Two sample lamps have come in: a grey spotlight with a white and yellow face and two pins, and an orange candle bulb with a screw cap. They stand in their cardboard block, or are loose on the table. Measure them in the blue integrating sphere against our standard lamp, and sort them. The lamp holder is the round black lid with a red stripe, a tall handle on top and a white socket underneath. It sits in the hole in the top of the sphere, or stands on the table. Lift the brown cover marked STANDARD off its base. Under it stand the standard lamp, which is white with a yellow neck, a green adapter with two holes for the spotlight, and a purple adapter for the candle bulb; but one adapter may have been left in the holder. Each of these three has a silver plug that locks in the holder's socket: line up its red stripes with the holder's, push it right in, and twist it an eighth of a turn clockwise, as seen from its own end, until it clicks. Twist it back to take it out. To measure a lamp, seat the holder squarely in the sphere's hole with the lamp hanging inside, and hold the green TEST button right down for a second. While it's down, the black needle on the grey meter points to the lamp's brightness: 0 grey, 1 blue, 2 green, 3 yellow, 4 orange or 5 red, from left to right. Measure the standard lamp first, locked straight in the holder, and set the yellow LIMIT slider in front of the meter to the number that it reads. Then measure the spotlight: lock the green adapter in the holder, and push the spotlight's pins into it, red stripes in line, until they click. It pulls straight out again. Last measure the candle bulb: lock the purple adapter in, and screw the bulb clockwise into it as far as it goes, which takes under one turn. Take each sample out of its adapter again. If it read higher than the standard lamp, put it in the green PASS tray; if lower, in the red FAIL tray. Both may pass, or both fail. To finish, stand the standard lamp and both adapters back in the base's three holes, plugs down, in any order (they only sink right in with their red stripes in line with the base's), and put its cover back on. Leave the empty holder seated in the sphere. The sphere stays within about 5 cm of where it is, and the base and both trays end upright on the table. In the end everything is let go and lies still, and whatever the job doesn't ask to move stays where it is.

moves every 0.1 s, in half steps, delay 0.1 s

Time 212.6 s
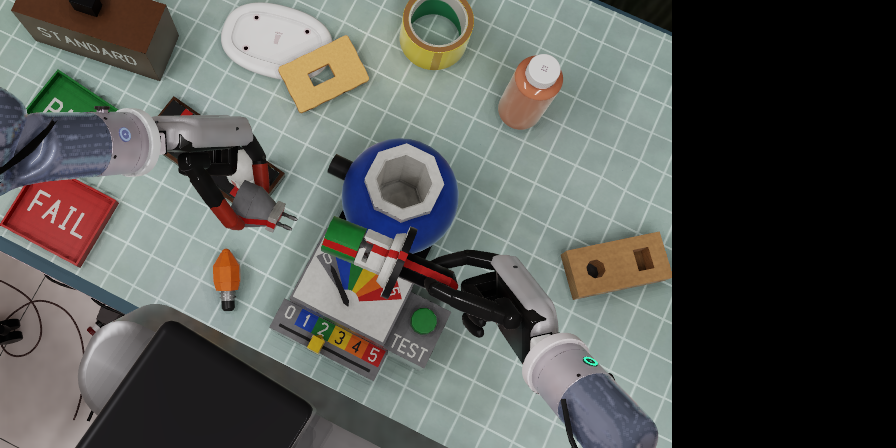C578 R526703281410501544531572562025e576639184 L480709300564542435537558573045e421605269

L533474490467506510490
L516488492481506507490
L500500496496506504490
L496502497
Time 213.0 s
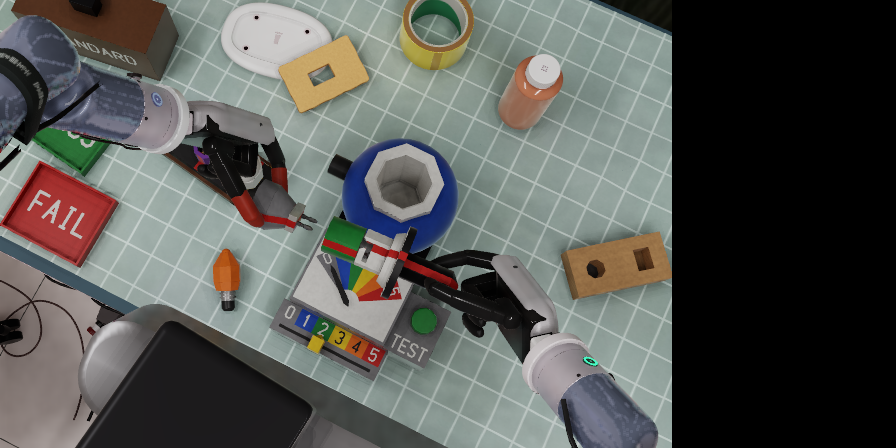C578 R526703281410501544531572562025e576639184 L484705299560533427535571561045e435607268

hold
hold
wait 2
L503500496
L508498494499498498490
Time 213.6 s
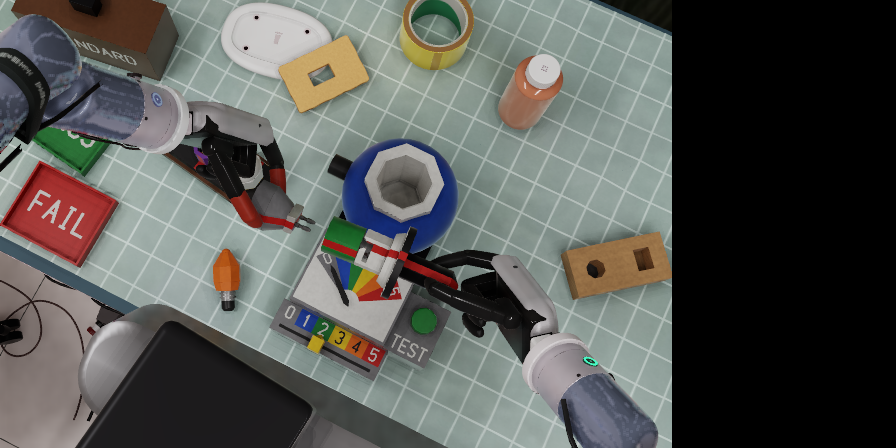C578 R526703281410501544531572562025e576639184 L485705298560533427535572561045e436607268

L511500495
L513498496501496497490
L515498495
L513498494
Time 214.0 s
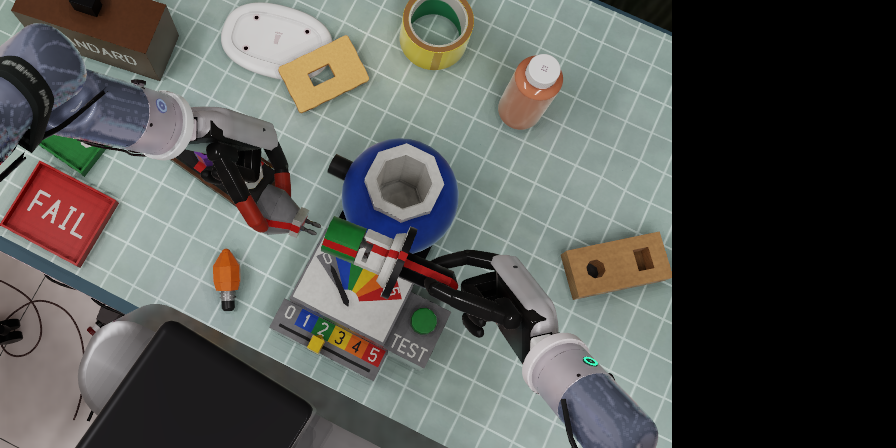C578 R526703281410501544531572562025e576639184 L486705297562532428534571561045e436607267

L513498496
L515498495
L515500495
L515500495
